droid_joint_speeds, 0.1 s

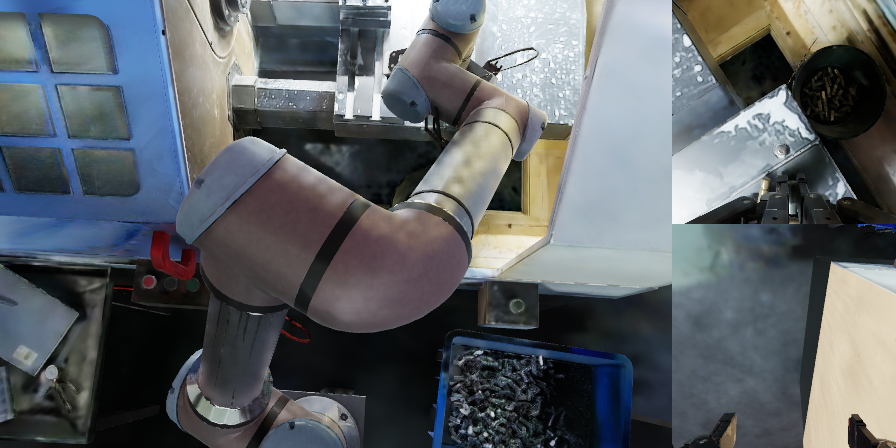R joints 46 -126 110 -95 -70 -41, 376 -438 735, 48 0 -88, -2 100 -1, 87. L joints 62 -58 96 -128 -90 -84, 622 206 333, 0 0 -100, -84 55 0, 9. Camera 146 307 1351, 22 6 -97, 7 -100 -5

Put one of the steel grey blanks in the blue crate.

[0.00, 0.00, 0.00, 0.00, 0.00, 0.00, 0.00, 0.00, -0.08, 0.01, 0.07, 0.01, 0.01, 1.00]
